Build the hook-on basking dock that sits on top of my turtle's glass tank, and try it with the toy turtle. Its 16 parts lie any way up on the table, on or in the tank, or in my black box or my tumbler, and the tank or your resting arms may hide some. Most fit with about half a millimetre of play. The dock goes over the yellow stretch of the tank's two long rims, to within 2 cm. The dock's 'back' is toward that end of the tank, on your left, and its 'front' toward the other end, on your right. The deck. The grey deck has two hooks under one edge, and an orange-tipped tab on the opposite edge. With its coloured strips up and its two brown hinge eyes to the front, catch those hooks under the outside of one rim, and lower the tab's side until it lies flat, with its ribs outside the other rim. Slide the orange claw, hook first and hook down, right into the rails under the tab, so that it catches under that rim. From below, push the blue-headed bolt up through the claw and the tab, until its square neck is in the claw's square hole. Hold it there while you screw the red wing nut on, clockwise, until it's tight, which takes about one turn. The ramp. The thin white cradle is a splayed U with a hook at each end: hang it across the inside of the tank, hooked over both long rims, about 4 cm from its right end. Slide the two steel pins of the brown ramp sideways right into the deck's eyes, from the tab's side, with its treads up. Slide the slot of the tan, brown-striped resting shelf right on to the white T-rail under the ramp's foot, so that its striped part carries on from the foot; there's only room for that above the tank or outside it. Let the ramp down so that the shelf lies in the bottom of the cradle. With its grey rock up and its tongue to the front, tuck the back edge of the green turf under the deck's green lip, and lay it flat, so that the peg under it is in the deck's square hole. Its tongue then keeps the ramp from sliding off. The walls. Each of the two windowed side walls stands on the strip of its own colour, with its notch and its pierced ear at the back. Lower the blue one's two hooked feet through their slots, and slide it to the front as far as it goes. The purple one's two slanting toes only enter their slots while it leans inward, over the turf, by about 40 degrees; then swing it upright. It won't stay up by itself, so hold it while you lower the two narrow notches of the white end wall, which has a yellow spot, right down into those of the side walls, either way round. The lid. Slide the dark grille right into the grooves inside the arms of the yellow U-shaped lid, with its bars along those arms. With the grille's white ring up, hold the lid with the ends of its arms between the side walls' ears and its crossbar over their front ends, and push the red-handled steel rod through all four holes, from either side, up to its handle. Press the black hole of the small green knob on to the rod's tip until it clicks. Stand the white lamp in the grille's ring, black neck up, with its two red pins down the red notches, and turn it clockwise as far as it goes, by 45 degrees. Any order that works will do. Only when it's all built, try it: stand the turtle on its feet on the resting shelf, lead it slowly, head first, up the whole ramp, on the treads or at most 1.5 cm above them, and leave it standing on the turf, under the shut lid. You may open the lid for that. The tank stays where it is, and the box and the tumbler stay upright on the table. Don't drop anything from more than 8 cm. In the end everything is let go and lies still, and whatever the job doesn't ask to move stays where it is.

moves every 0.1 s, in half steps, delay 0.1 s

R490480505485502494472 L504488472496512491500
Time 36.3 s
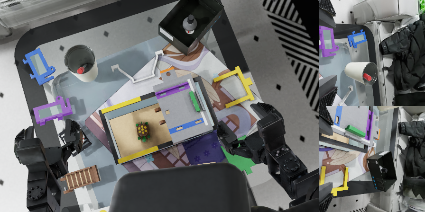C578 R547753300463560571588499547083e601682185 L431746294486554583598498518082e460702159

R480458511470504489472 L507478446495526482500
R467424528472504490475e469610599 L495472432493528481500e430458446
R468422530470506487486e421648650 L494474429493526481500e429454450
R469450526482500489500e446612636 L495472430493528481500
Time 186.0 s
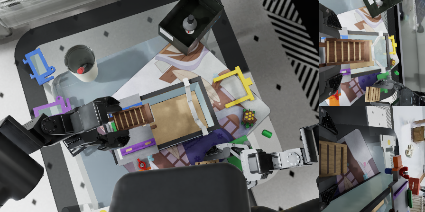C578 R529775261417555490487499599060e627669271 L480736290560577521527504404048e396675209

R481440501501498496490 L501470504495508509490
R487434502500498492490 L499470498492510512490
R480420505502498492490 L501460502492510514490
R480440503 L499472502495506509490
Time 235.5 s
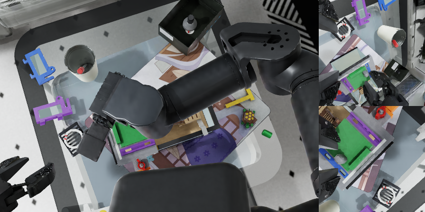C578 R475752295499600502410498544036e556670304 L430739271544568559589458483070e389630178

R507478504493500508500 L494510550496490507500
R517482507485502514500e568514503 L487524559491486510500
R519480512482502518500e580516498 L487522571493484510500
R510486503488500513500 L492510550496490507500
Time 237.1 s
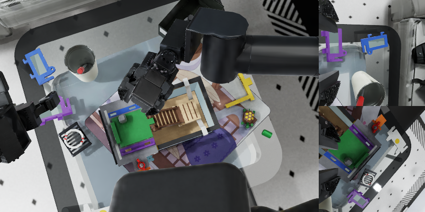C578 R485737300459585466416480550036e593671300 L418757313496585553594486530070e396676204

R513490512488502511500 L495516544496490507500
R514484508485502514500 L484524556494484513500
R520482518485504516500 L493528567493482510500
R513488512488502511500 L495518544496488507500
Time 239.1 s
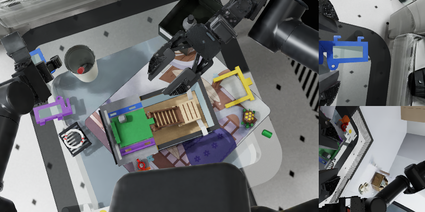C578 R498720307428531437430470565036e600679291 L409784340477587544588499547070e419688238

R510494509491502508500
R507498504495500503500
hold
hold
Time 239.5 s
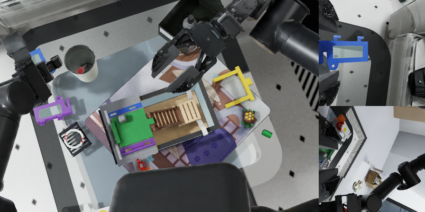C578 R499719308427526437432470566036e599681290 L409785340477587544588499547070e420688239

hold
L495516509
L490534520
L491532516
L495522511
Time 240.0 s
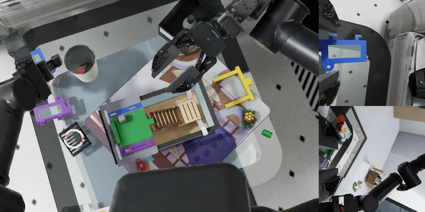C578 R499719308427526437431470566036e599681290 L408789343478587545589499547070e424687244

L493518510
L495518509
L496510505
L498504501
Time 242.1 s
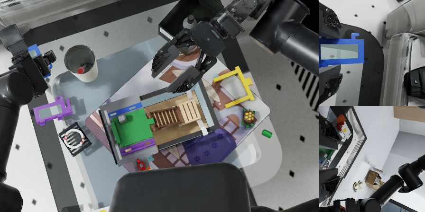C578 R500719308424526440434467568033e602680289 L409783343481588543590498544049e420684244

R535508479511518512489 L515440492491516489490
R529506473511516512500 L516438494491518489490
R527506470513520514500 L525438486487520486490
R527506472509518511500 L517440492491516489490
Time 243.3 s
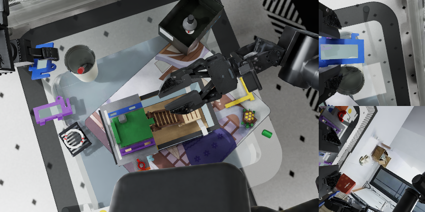C578 R501723299411522461455451575023e616679278 L425749333523595520597475507049e412662252

L518446489493518490490
L521450485493518488490
L530448477490522483490
L520460483493516490490
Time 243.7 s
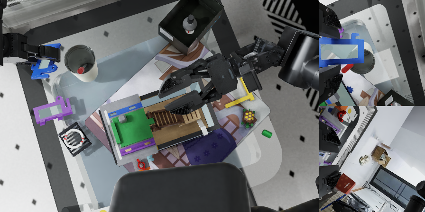C578 R501723299411522461455451575023e616679278 L431737329538592511593463495049e412654256

L525472478495518490490
L544474465493522481490
L530482475495516488490e497472503
L531494474496514491490e494478500
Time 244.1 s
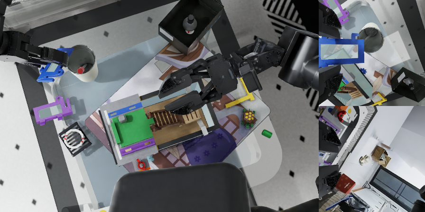C578 R501723298411522461455451575023e616679278 L439732325548588502587453485049e413649257

L542496462494520486490
L541500466494518484490
L541502468498516487490
L551502461497518482490
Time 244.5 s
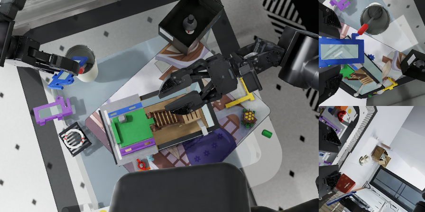C578 R501723298411522461455451575023e616679278 L448731318557582493579443476049e412648257

L548502464495516482490
L546506465496516484490
L555504462497518480490
L549504462497516482490
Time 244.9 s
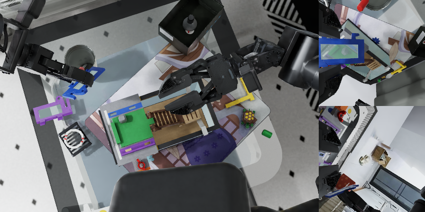C578 R501723298411522461455451575023e616679278 L460730311567572483565431468049e411649256

L546506463497516482490e499506498
L553502461498516479490e499510498
L546502463497514480490
L549502462497514480490
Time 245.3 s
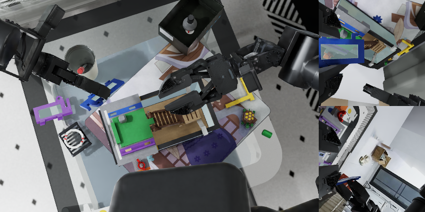C578 R501723298411522461455451575023e616679278 L470730304575561475551422463049e411652255

L549504462499514481490
L548504464499514481490
L525504480499508489490
L522504483498506491490
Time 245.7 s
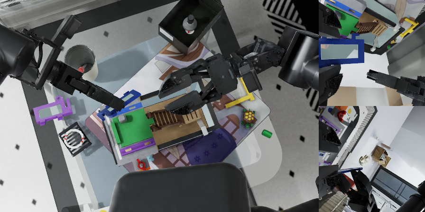C578 R501723298411522461455451575023e616679278 L479730298579552468538417460049e412655255

L524500482499506489490
L525502480498508491490
L519502485498506493490
L518502489500504494490
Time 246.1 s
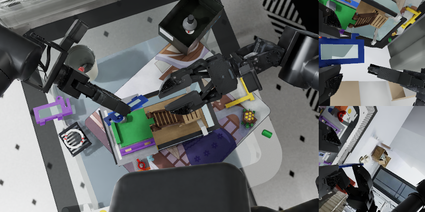C578 R501723298411522461455451575023e616679278 L483730295581547464531414459049e412657255

L514504489500504494490
L514502489500504494490
L514502489499504496490
L512502489499504496490
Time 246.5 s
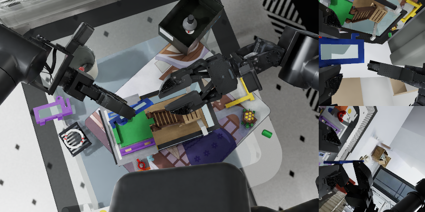C578 R501723298411522461455451575023e616679278 L486730293582543462527413458049e413659255

L509502492
L504502495
hold
hold
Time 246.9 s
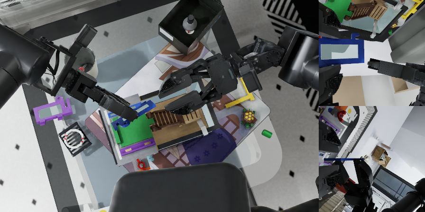C578 R501723298411522461455451575023e615679278 L487730293582542461525413458049e413659255

hold
R483502493
R468504487
R465504484
R482502491
R487502494
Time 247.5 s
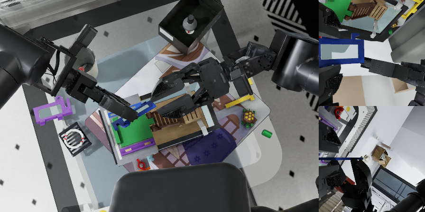C578 R496724296411522461455451575023e614681278 L487730292582542461525413458049e413659255

R485504496
R481504492
R488502497
R490500497
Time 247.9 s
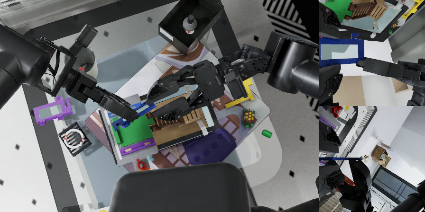C578 R494725295411522461455451575023e613682278 L487730292582542461525413458049e413659255

R487502496
R483502493
R485502494
R492502498
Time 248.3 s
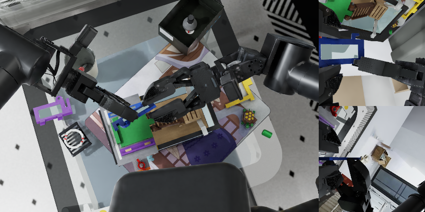C578 R492725294411522461455451575023e612682278 L487730292582542461525413458049e413659255

hold
R498500501500500500478
R498500501500500500478
R499500502500500500485
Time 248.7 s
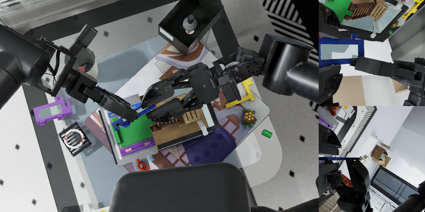C578 R491725294411522461455451574006e612683278 L487730292582542461525413458049e413659255

R499500502500502500495
R499500502500502500495
R499500502500500500495
hold
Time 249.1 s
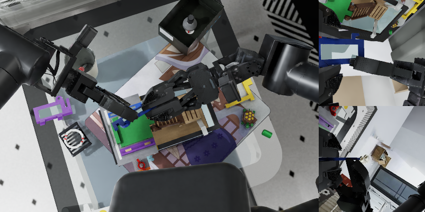C578 R491726294411522461455451575006e612683278 L487730292582542461525413458049e413659255

hold
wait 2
L500500500500500500514
L500500500500500500513
L500500500500500500512
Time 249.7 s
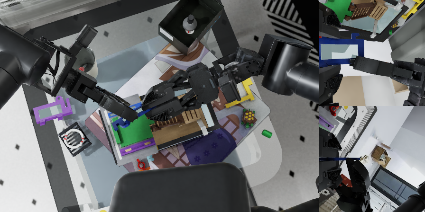C578 R491726294411522461455451574006e612683278 L487730292582542461525413458056e413659255

L500500500500500500506
hold
hold
hold
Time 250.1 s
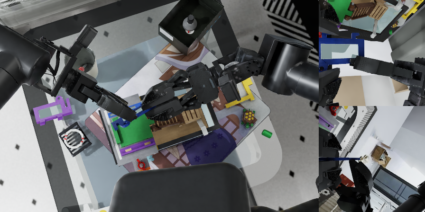C578 R491726294411522461455451574006e612683278 L487730292582542461525413458062e413658255

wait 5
L476488512
L451474525
L460484524
R490510507491506495495 L464498489509488505500
R481522515480510490495 L455506460515478504500
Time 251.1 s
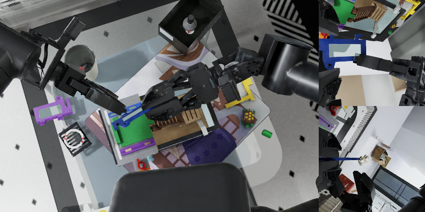C578 R491726295410523462456453577006e611683278 L480727294582544464527414456062e409656251

R481520507482508491495 L454500464513478504500
R481522509480508490495 L461496462514480502500
R477522514476510489495 L457494456518476503500
R481520509481506492495 L455500462513478504500
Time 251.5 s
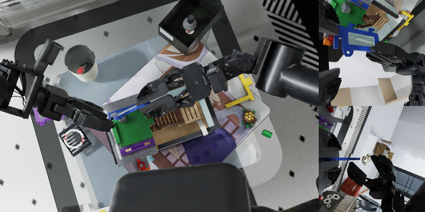C578 R486731298409523465459470586006e609685279 L470728285585550484538421452062e395655232

R482522511481506492495 L461498462513480504500
R479526515476510489495 L456498458517476505500
R482522511482508491495 L457500462513480504500e475490393
R483524510482508491495 L459500461513480504500e485486394
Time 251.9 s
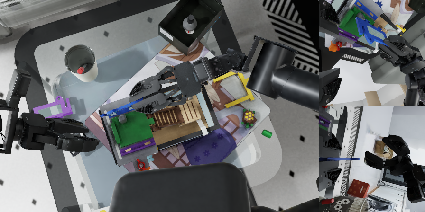C578 R482735301409524467463485592006e606687279 L462728277585553502547427451062e387652209

R477532514478510489495 L454500457519476506500
R482528511484506491495 L456504458513478506500
R492532506491502495495 L460504457513480506500
R497540503 L455502454517476507500
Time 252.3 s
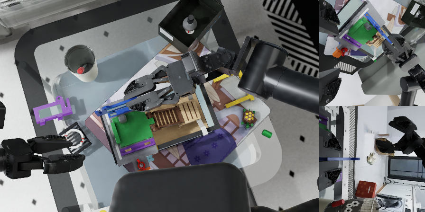C578 R479741303408526469467498594006e602689280 L454727271581555522557435450062e387646189

R498536499496502499495 L457506456511478505500
R501522498 L461506455511480505500
R501508498 L459504457515478506500
L459508455511480505500
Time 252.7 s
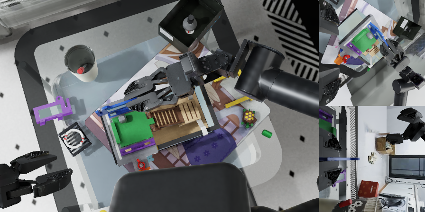C578 R479745304408526469468500595006e600691279 L445727262573554541568443454062e390638173

R501500496 L479506471505490504500
R501500496 L483504478503490503500
L480502482508490502500
L478506477505490504500
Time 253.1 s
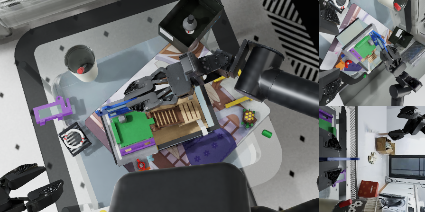C578 R479745304408526469468500595006e599691279 L441728258569553549572447456062e393633165

L481504480503492503500
L486502483504492501500
L489502486504494501500
L487504486501494502500e503486497
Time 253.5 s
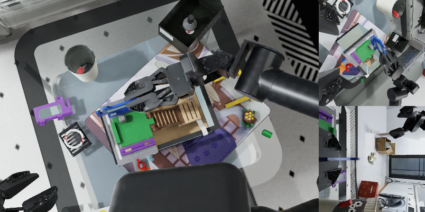C578 R479745303408525469468500595006e600691279 L438728255566553554575449458062e395630162

L487502488503494503500e503486497
L489502488504494501500
L492502491
L493504494
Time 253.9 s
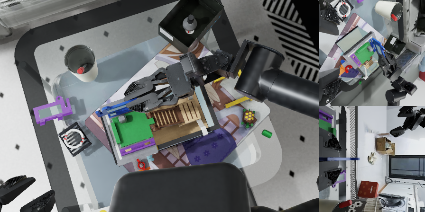C578 R479745303408525469468500595006e600691279 L436728253563552558577450460062e396629161

L496502499
L496502499
L496502499
L496502499
L496502499
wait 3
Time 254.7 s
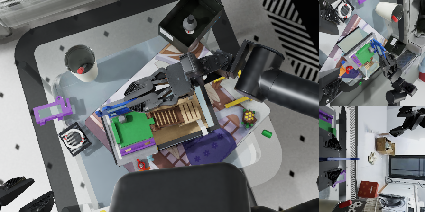C578 R479745303408525469468500595006e599691279 L436728253563552558577450460062e396629161

hold
R500508500
R498514499
R500520500
R500514500
R502514501
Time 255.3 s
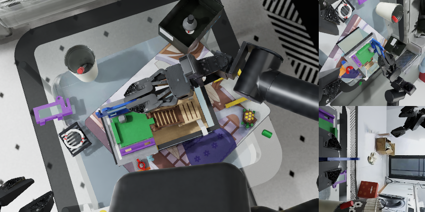C578 R479748303408525469468500595006e598692279 L436728253563552558577450460062e396629161

R500512500
R500516500
R499514502
R499510502
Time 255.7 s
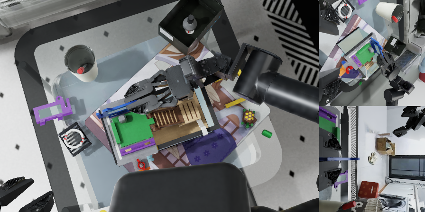C578 R478750303408525469468499595006e597693279 L436728253563552558577450460062e396629161

R500506500
hold
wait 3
R499510502
R499516502
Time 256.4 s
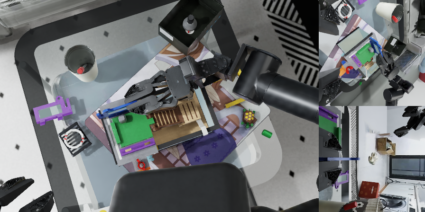C578 R478751303408525469468499595006e596694278 L436728253563552558577450460062e396629161

R502514501
R507506504
R513504506
R515504506
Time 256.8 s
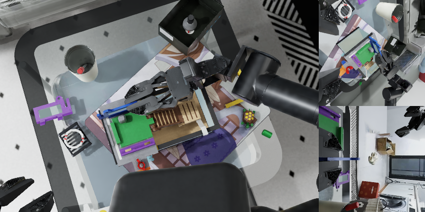C578 R479752303408525469468499595006e596694278 L436728253563552558577450460062e396629161

R517504507
R511504505
R507504504
R505502504
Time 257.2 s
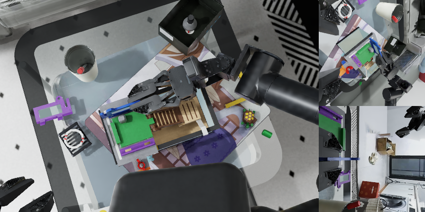C578 R481752303408525469468499595006e596694278 L436728253563552558577450460062e396629161

R505502504
R503504503
R503502503
R503502503
R503502503
R503502503
R503502503
R502502501
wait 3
R500502500499500498515
R500502500498500499515
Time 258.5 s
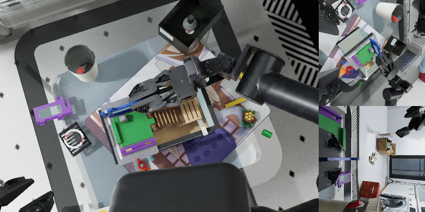C578 R481752304408526469468500595007e597694278 L436728253563552558577450460062e396629161

R500500500500498500513
R496494499499498502506
R494494500
R494494500
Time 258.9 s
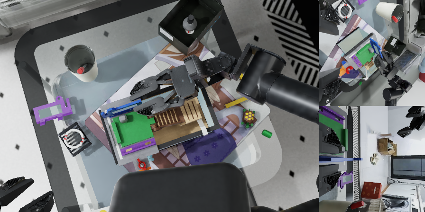C578 R482753304409526469468501595020e597694278 L436728253563552558577450460062e396629161

R494494500
R494492500
R494492498
R494492498
R494492498
R494492498
R494492498
R496494501
R496494501
R496494499
R496496499
R496496499
R496496499
R496496499
R496496499
R498496499
hold
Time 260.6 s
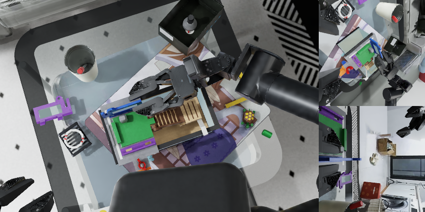C578 R481752304409526468467501595020e597694278 L436728253563552558577450460062e396629162

hold
R505496504 L496524520491494508474
R511492505502500501500 L493546540483488514474
R513492506 L503540547485492510479
R522490509 L501540546484492512492
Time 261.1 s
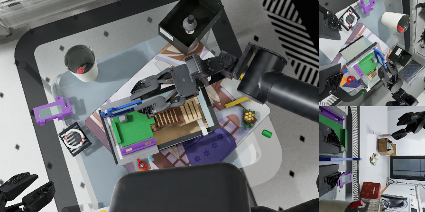C578 R483752304409526469467500595020e598693278 L434736258555562556583453470038e394632165

R534488512 L496546551483488514500
R538490513 L501540548486490513500
R536490511 L499544548484490512500
R538490511 L496548549483488514500
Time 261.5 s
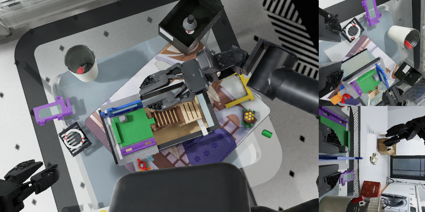C578 R490749307409526469467500595020e602690278 L432746267543574552590459484037e390640174

R538492511 L499542548486490513500
R529484508510494503500 L499542546484488512500
R521478506517488505500 L496548551483486514500
R516478509519486506500 L501542548486488513500
